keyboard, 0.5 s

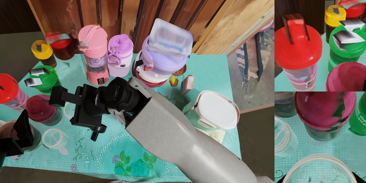R -102 504 131, -63 78 3, 3 -1 100, 58. L -256 455 95, -14 40 91, 99 0 16, 89. Camera 646, 15 92 37, 99 -16 0

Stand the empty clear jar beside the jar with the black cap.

R> d60 r3 w3 e16 x6
